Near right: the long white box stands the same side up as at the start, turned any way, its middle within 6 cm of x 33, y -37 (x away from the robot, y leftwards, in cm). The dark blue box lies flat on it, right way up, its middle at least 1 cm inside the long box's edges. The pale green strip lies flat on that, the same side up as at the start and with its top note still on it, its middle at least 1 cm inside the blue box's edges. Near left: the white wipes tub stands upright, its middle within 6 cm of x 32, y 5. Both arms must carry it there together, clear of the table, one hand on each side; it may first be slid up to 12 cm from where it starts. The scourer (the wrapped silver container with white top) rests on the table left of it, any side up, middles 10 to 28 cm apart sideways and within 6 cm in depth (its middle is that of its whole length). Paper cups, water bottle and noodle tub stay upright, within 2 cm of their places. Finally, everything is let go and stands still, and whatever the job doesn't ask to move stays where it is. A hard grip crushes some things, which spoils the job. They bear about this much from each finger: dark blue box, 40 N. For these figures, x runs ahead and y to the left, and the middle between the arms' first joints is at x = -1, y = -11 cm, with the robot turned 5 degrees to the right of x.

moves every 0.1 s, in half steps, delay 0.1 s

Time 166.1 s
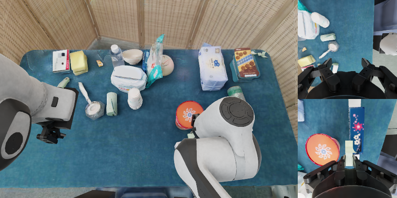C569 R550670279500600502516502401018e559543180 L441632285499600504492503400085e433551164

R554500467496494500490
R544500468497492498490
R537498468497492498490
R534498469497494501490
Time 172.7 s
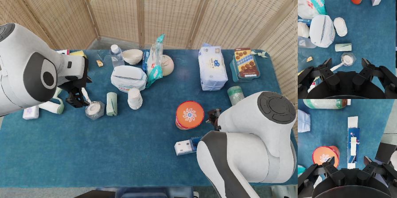C569 R559659281498600503520503402085e559544173 L448655320527596502502502400085e434543211

R442474547490506508500 L510546587501498487500
R437490556490508508500 L512548590501498487500
R428498564489508510500 L514550599502496485500
R439502557490508508500 L510542587503498488500
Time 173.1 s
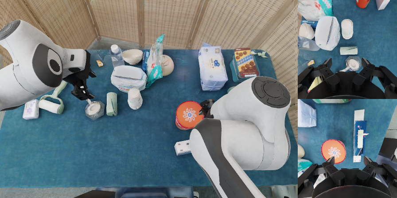C569 R551656288494600503519504402085e559543178 L450661329534594502504500400085e436545224

R439504561490508508500 L509546588503498488500
R436504567492508509500 L508548590503496488500
R428502576492508509500 L508552597502496485500
R438502566493506508500 L504544584503498488500
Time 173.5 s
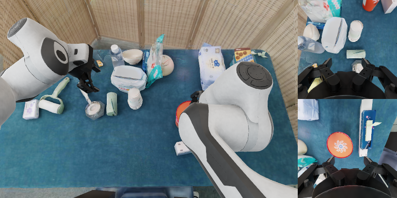C569 R544656294490600501517502402085e559542186 L452667338539592502506500400085e437549234

R436504569495508509500 L504540576502498489500
R433504572495508509500 L506536569502500489500
R426504579495508509500 L512532567501500487500
R439504569496508507500 L510524554500500488500
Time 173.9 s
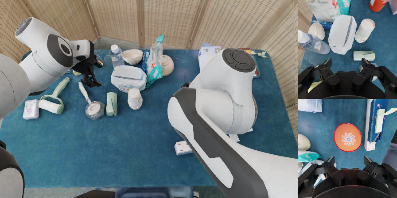C569 R535657302486599499516501401085e558542196 L452673347543590504508500400085e437554243

R437506572496508507500 L506518541501500491500
R435506576498508508500 L504510528501502494500
R427504582497508510500 L504502521501502494500
R438504570498508508500 L504498516
